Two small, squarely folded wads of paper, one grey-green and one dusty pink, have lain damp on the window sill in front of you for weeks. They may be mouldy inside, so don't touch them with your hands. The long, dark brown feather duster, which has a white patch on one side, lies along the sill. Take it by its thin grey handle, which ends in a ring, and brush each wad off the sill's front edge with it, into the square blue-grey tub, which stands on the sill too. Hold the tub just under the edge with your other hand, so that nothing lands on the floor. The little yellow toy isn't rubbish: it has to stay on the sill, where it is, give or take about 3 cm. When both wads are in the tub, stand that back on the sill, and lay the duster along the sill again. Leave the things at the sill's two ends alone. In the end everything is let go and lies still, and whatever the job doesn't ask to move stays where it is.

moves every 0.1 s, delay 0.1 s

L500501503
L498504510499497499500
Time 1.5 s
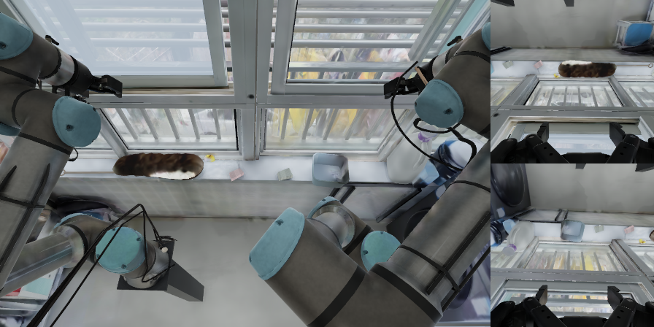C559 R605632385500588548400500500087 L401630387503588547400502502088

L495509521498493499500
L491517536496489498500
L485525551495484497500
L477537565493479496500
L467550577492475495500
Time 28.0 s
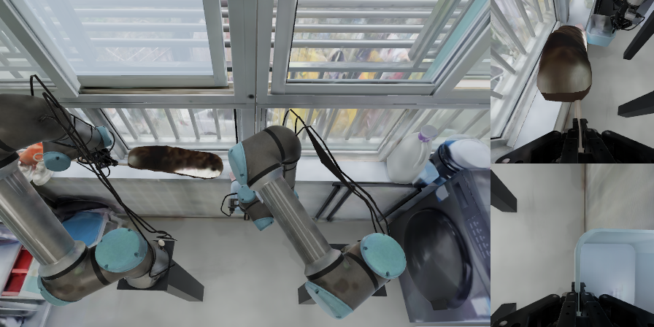C559 R497829377500599514503486599004 L352752405539591510525500403006

R486518501 L523500499
R485517502 L522500499500498500494
R485515504 L522500499
R486513505 L522500499500497500494
R488511505 L523500499500496500494
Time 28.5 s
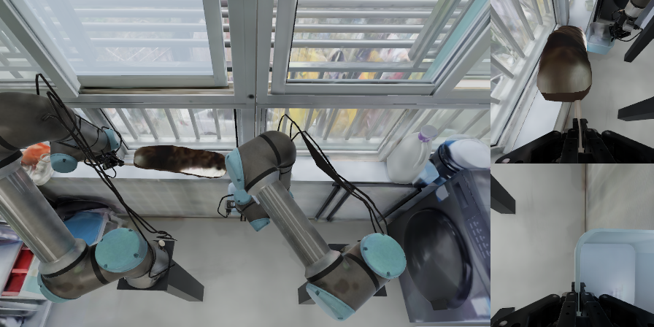C559 R492834378500599514503486599004 L359752405539591510526500403006

R491507504 L523500499500496500494
R494505502 L523500499500496500494
R497502501 L518500499500497500494
R498501500 L517499499500497500494
L516499499500497500494
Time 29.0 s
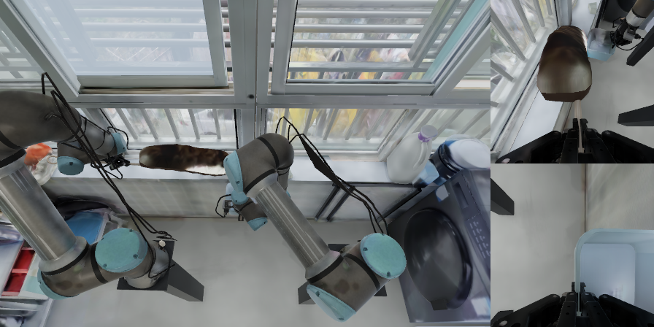C559 R490836379500599514503486599004 L365752405539592512530500404006

L515499499500497500494
L515500499500497500494
L514500499
L513500499
L512500499500498500494
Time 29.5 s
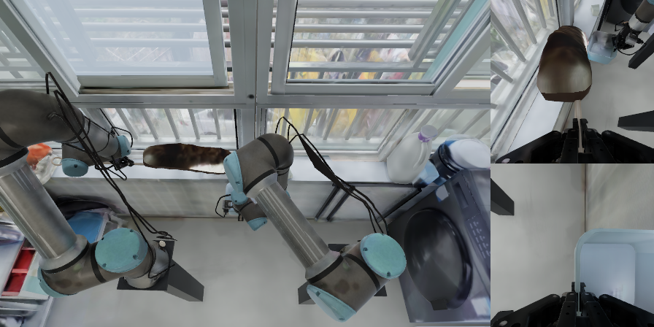C559 R490836379500599514503486599004 L370752404538592513532500405006

L511500500
L510500500
L509500500
L508500500
L507500499500501500494
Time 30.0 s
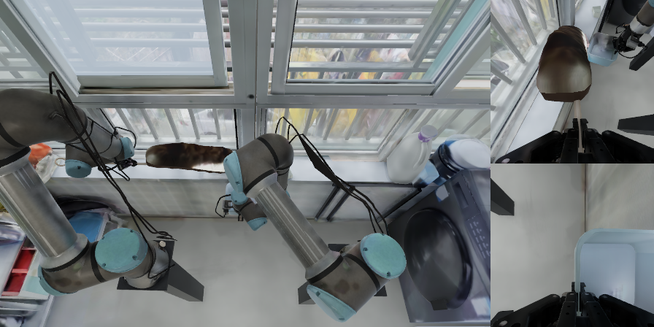C559 R490836379500599514503486599004 L373752404538592514534500406006

L507500499
L506500499
L505500500500502500494
L505500500500504500494
L504500500500505500494
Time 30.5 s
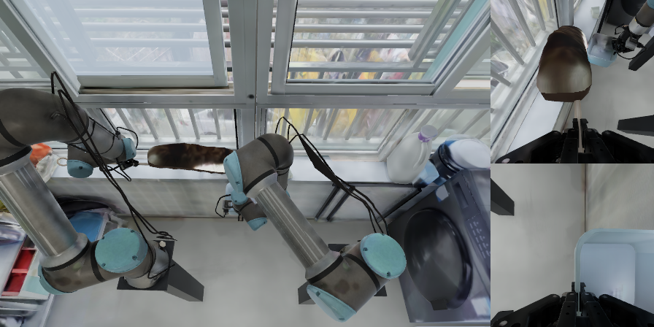C559 R490836379500599514503486599004 L375752404538591513533500406006

L504500499500505500494
L503499500500506500494
L504499500500507500494
L503499500500506500494
L503500500500507500494
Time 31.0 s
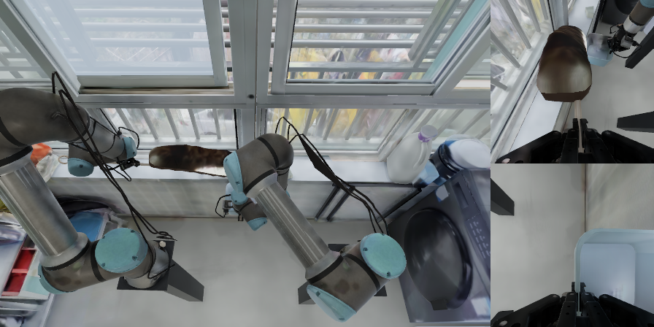C559 R490836379500599514503486599004 L376752404539591511528500404006

L503500500500507500494
L504500500500507500494
L503500500500506500494
L503500500500505500494
L503500500500505500494
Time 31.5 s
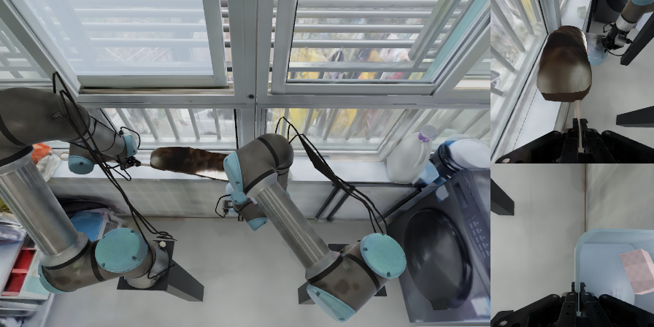C559 R490836379500599514503486599004 L377752404540591508521500402006

L503500500500504500494
L502500500
hold
hold
hold
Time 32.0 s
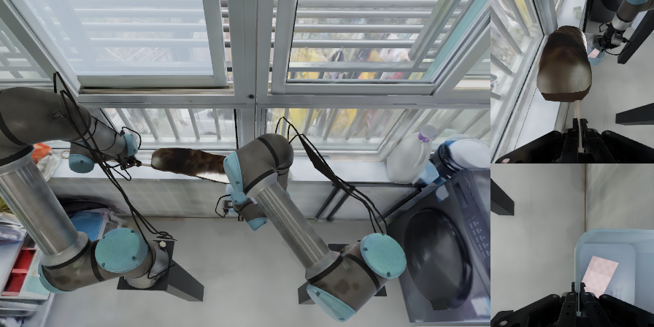C559 R490836379500599514503486599004 L378752404540591507517500402006

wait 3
R506500500 L505500500
R512500500 L511500500500499500494
R518500499 L516500499
R522500499 L520500499500498500494
R524501498 L522500498
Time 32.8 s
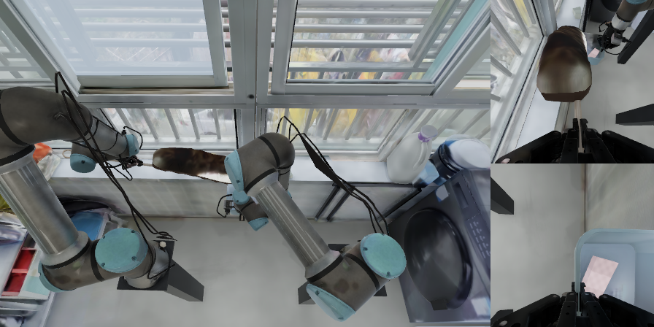C559 R492836379500599514503486599004 L380752404540591507517500401006

R524501498 L523500498
R524501498 L523500498500498500494
R524500498 L523500498
R524500498 L523500498
R524500498 L523500499500498500494
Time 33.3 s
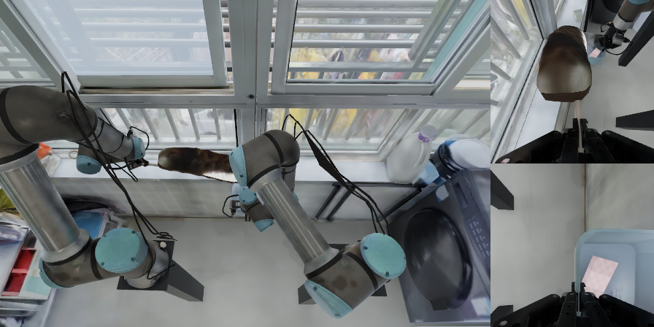C559 R499836379500599514503486599004 L387752404540592507519500402006

R524500498 L523500499
R525501499 L523500499500498500494
R525501499 L523500498
R525501498 L523501498500498499494
R525500498 L523501498
